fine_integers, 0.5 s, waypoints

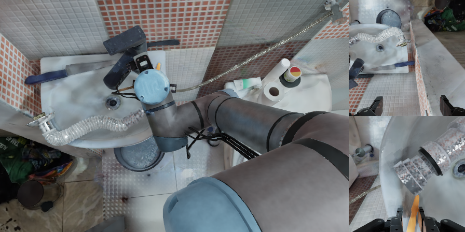R 528 -42 6, 41 -4 -91, 19 98 4, 26. L 378 345 432, 50 -1 -86, 2 100 1, 88. Camera 190 -33 776, 28 -8 -96, -11 -99 5
52805,-4151,648,2681,27069,49,2641,37752,34497,43203,303,26157,-5,8760

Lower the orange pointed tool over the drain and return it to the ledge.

52946,-4637,2530,2672,27069,48,4,37752,34497,43206,303,26157,-5,8760
